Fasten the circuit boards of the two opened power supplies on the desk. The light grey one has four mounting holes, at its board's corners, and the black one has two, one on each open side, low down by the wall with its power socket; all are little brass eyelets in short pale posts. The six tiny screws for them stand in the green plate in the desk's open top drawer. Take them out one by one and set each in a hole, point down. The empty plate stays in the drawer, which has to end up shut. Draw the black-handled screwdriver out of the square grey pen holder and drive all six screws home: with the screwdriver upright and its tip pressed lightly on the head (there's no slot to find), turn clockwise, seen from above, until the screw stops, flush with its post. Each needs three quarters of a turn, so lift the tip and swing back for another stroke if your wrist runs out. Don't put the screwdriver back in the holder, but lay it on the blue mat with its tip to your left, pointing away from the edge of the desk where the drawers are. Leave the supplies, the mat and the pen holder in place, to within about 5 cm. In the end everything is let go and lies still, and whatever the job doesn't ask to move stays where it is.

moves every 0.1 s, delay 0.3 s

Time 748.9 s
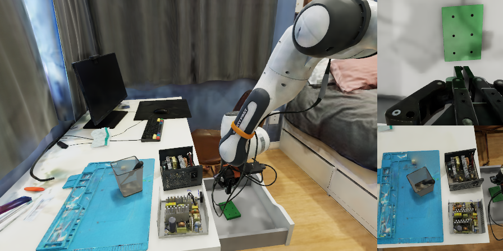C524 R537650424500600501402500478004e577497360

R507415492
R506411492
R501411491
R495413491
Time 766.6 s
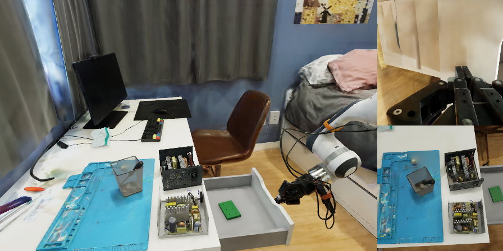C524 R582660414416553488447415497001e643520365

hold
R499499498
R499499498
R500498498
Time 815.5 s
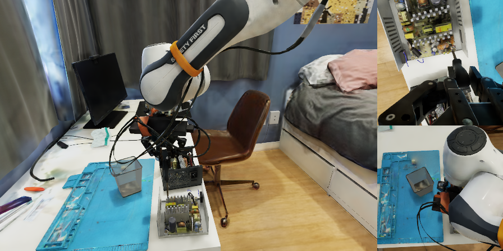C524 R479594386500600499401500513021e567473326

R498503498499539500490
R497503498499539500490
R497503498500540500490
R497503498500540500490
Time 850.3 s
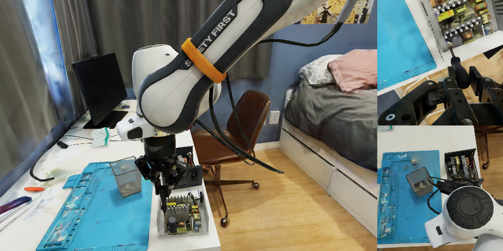C524 R481593355500600499594500465021e574466313

R504502497501523500490
R504502497501519500490
R505502498501512500490
R505502498501506500490
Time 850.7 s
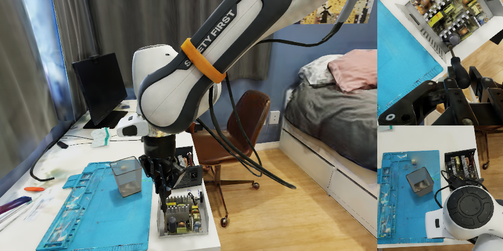C524 R481593355500600499580500440021e574466313

R505502498
R505502498
R505502498
R505502498
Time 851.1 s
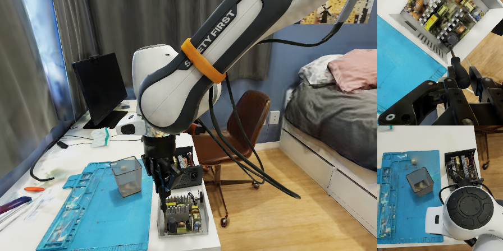C524 R481593355500600499572500430021e574466313

R505502498
R505502498
R505502498500505500490
R505502498500509500490
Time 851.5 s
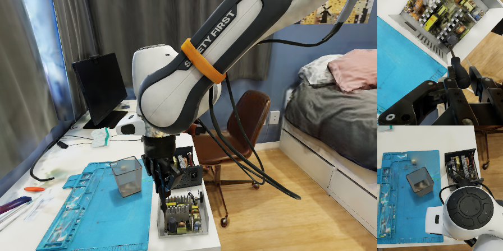C524 R481593355500600499571500430021e574466313

R504502498500518500490
R504502497501524500490
R504502497501531500490
R504503497501535500490
R504503498501537500490
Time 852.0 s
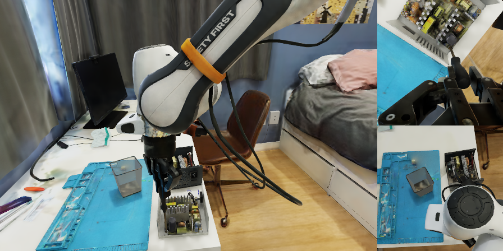C524 R481593355500600499565499424021e574466313

R504503498500538500490
R504503498500539500490
R504503498500539500490
R504502498500539500490
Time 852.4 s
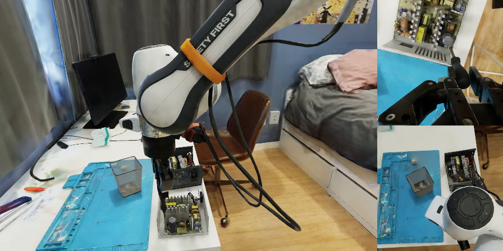C524 R481593355500600499535499406021e574466313

R504502498501539500490
R504502498501539500490
R505502498500539500490
R505502498500539500490
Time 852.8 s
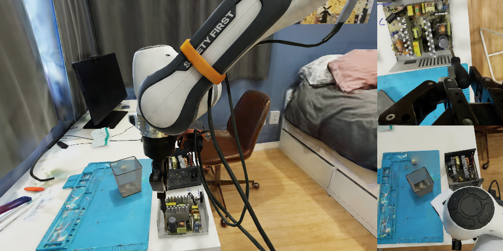C524 R481593355499600499495499400021e573466312

R505502498500540500490
R505502498500540499490
R505502497500539499490
R505502497500533499490
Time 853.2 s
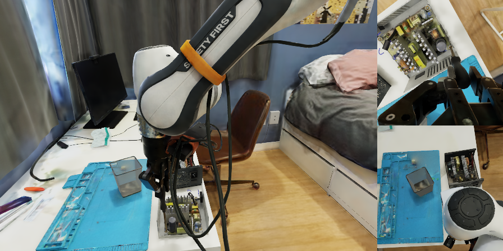C524 R480593355499600499455499411021e573466312

R505502497500527499490
R505502497500517499490
R505502496501509500490
R505502496501504500490
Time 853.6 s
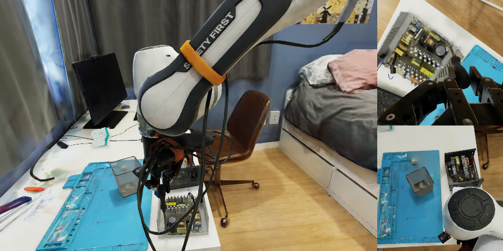C524 R480593355499600499423499436021e573466312

R505502496
R506502496
R506502496
R506502496
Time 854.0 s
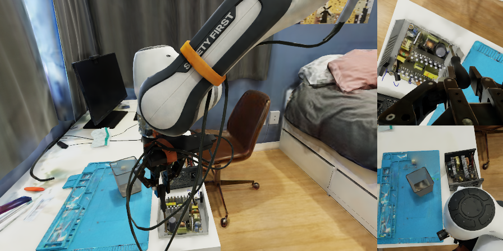C524 R480593356499600499415498448021e573466312

R506502495
R506502495500504499490
R506502495500509499490
R506502495500517499490
R506502495500524499490
R505502495500530499490
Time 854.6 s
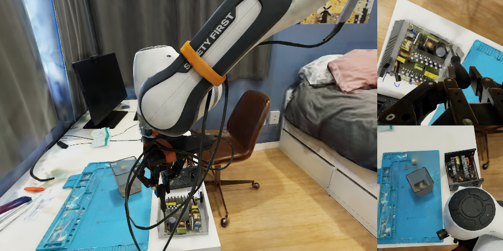C524 R480593356498600500413498450021e573466312

R505502495500534499490
R505502495500537499490
R505502494500538499490
R505502494500539499490
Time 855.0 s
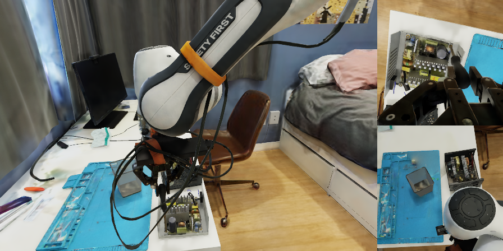C524 R480594356498600500403498474021e573466312

R504502494500539499490
R504502494500539499490
R504502494500539499490
R505502494500539499490
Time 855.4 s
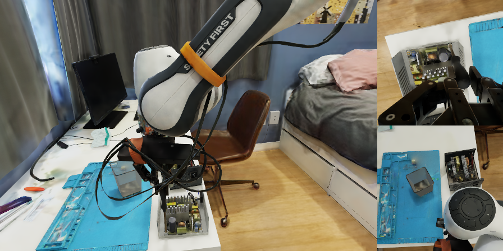C524 R480594356498600500401498514021e573466312

R505502494500539499490
R505502494500539499490
R505502494500539499490
R505503494499539499490
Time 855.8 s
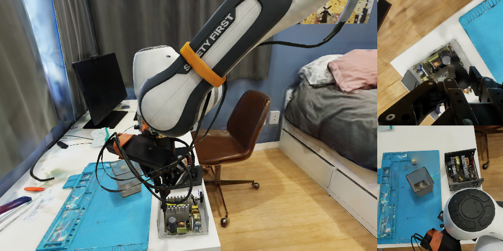C524 R480594356498600500413498549021e573466311

R505503495499539499490
R505503495499539499490
R505503494499539499490
R505502494499533499490
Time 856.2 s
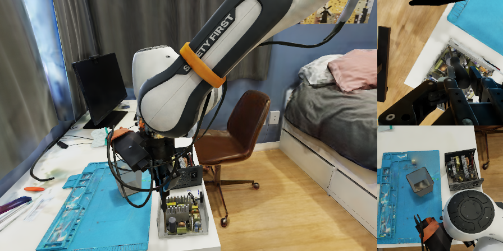C524 R480594356498600501444499583021e573466311

R505502494499528499490
R504502494499517499490
R504502494499509499490
R504502494499504499490
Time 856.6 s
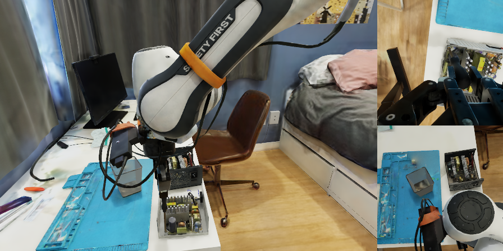C524 R481594356498600501479499598021e573466311

R504502494
R504502494
R504502494
R504502494
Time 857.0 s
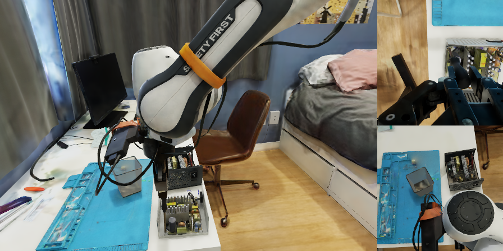C524 R481594356498600501490499599021e573466311

R505502495
R505500495
R505498495
R504493495
R504488495
R505473495
R505458495
R503437496499492499490
R501421497500484499490
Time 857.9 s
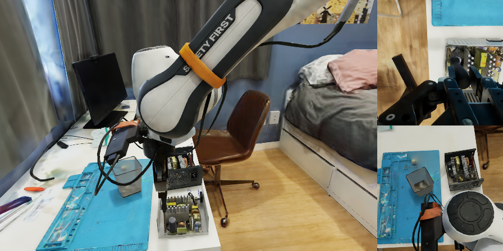C524 R481594356499600501491499600021e573466310

R511425498500476500490
R523436499501472500490
R538462500501473499490
R549482502501475499490
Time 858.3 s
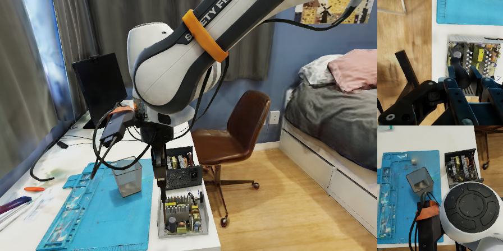C524 R481581355500600500484500599021e578463308

R553495503501477499490
R544497503501483499490
R537495503502485500490
R530493504503486502490
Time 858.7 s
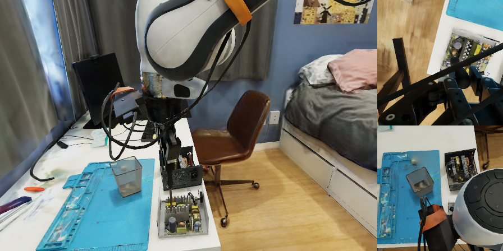C524 R486571354499600499464501593021e587461306

R527493504503487502490
R525493505503488502490
R523492505503490502490
R520492506503491502490
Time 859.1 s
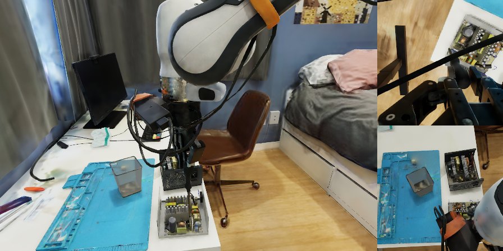C524 R497574353502600498451503587021e594459304

R518491506503491502490
R516491507503492502490
R516491507503492502490
R515491507502492502490
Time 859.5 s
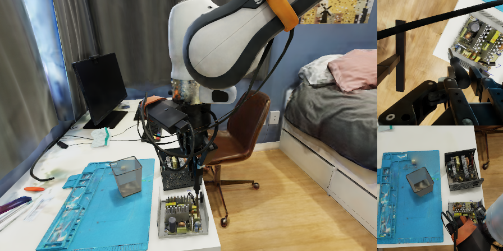C524 R502575353501600498446503584021e598459302

R512491507502471502490
R509490507502451502490
R506490507503435502490
R505490506503428502490
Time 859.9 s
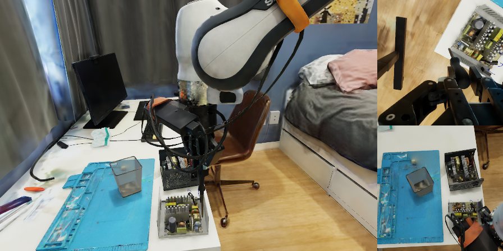C524 R505576353501600498440503580021e600459302

R504490504502425502490
R504490503502423502490
R503490503502423502490
R503489504502422502490
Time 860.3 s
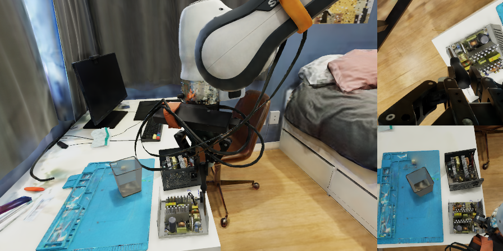C524 R506576354501600498406502533021e601459302

R503489504502422502490
R503489504502422502490
R503489504502422503490
R503489504502422503490
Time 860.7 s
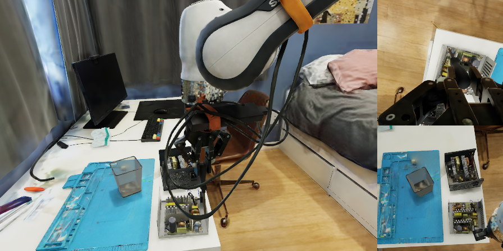C524 R506576353501600498409500459021e601459303

R503489505502422503490
R503489505502422502490
R502489505502422502490
R502489504502422502490
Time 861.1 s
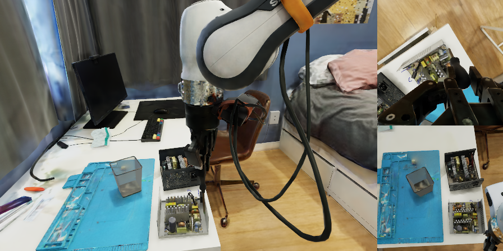C524 R506576353501600497454498411021e601459303

R502489504502422502490
R502489505502423502490
R502488505502423502490
R502488505502422502490
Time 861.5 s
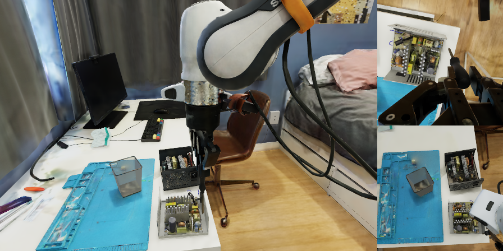C524 R507576353501600498538497408021e602459304

R502487505502422502490
R502487504501422502490
R502487504501422502490
R502487504501422502490
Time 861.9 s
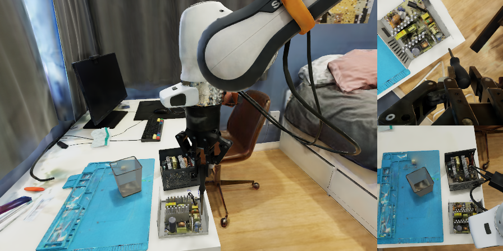C524 R507576353501600498587498451021e602459305

R502487504502444502490
R502487504502467501490
R503487503502483501490
R503487503501490501490
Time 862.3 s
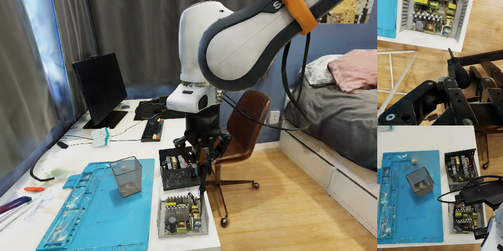C524 R507576353501600499594500533021e602459306

R503488503501493501490
R503488503501494501490
R503489502501496501490
R503492501
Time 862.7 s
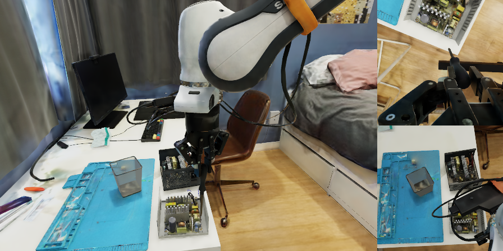C524 R506576354501600499587500549021e603459306

R502495500
hold
hold
R500503500
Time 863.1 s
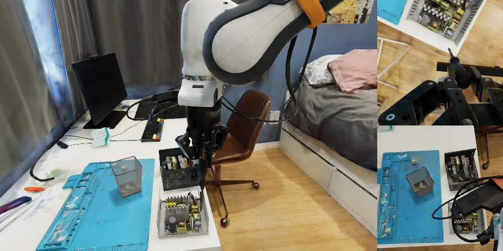C524 R507573354500600500585500553021e605459306

R500503500
R500502500
hold
hold
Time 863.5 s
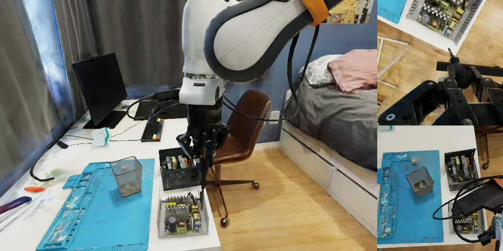C524 R507572354500600500585500553021e606459306

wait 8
R498500501
R497507508500503500490
R495514515500506500490
R495524515500508500490
R495531512500509500490
R496532506499508501490
R497530502499507501490
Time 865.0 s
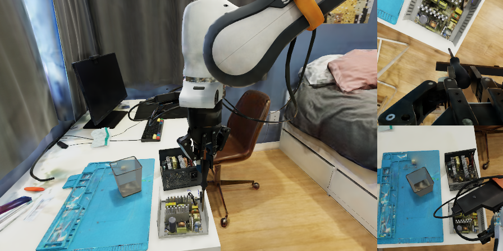C524 R508575356500600500586500552021e604459306

R499526501499507501490
R500521500499506501490
R500516500499506502490
R500513499499506502490
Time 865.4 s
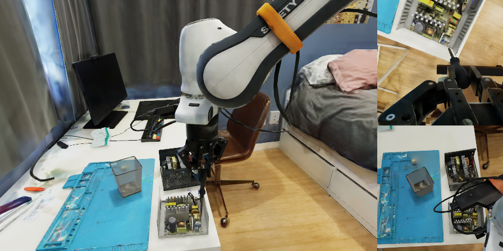C524 R507584358501600501588498547021e597459307

R500511499499507502490
R500511499499508502490
R500509499499507502490
R500508499499507502490
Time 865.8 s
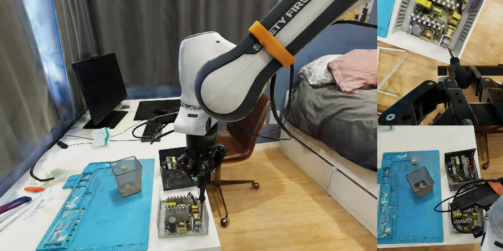C524 R507589358502600501590498544021e593460308

R500508499499508502490
R500506499499507502490
R500504498499505502490
R500503498499504502490
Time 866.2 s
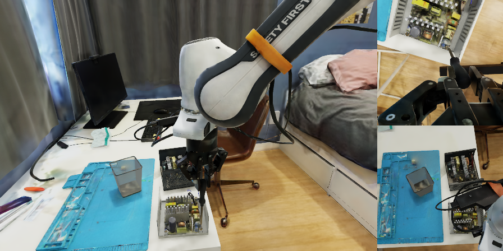C524 R507591358502600501591498540021e592460308

R500502498499503502490
R500501498499503502490
R500501498499503502490
R500501498499502501490
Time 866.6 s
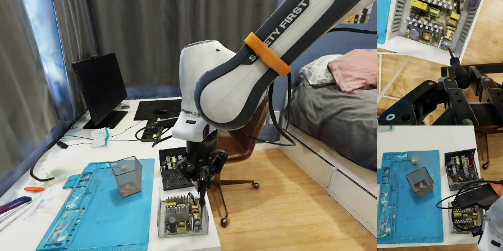C524 R507592358502600501593498537021e591460308

hold
hold
hold
hold
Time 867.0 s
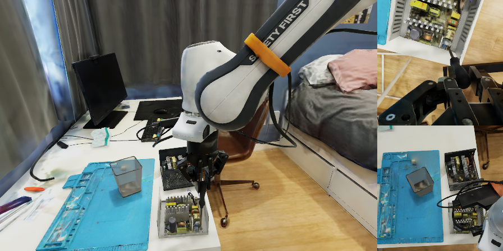C524 R507592358501600501593499536021e591460308

hold
R500500500500501500490
R500501500500503500490
hold
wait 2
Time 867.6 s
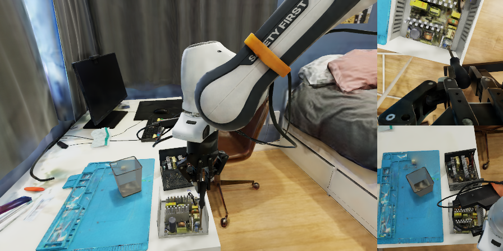C524 R507592358500600500594500535021e591460308

hold
hold
R500501500500501500490
R500502500500502500490
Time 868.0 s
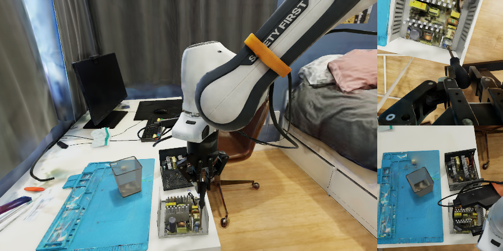C524 R507592358500600500594500533021e591460308

hold
hold
hold
hold
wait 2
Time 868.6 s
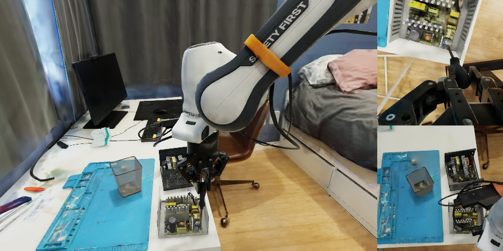C524 R507593357500600500595500531021e591460308

hold
hold
R500500500500501500490
R500501500500503500490
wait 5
R500502500500502500490
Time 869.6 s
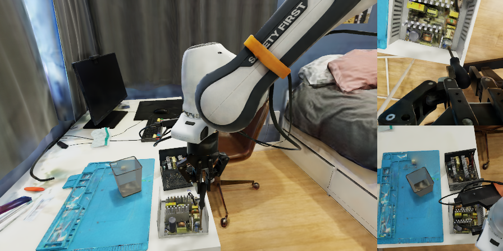C524 R507593357500600500596500529021e591460308

R500502500
R500502500
R500502500
hold
hold
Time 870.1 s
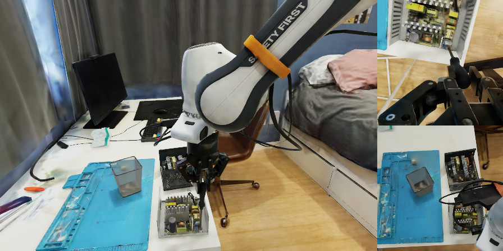C524 R507593358500600500596500527021e591460308

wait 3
R501502500500503500490
R501502500500507500490
R501502499500513500490
R502502499500517500490
R502502498500521500490
R503502498499524500490
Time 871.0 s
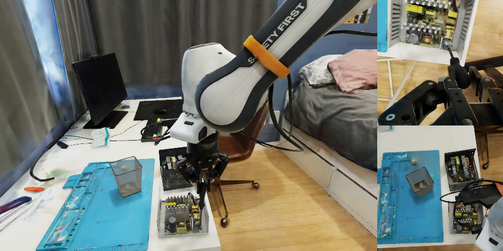C524 R507593358500600500597500523021e590460308

R503502497499526500490
R504502497499527500490
R504502497500527499490
R504502497500528499490
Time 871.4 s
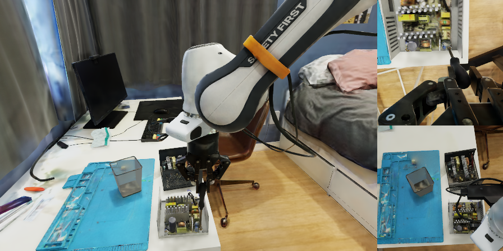C524 R507593357500600500600500501021e590460308

R504502497500528499490
R504502497499528499490
R504502497499527500490
R504502497499527500490
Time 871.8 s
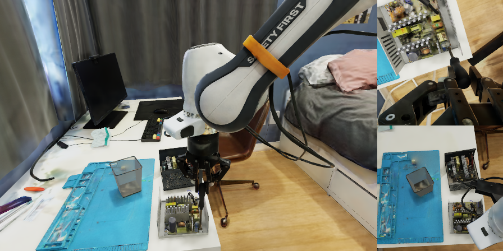C524 R507593357500600499596500472021e590460308

R504502497500523499490
R504502497500519499490
R504502497500512499490
R504502498500506499490
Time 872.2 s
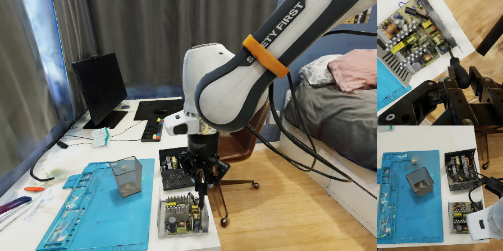C524 R507593357500600499584500446021e590460307

R504502498
R504502498
R504502498
R504502498
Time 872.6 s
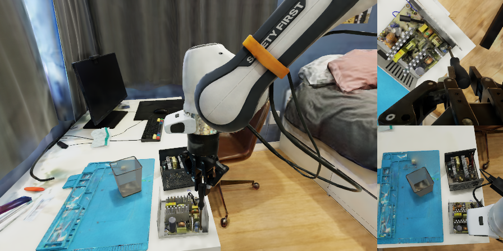C524 R506593357500600499577500436021e590460307

R504502498
R504502498
R504502498500505500490
R504502498500510500490
R504502498500518499490
R504502498499524499490
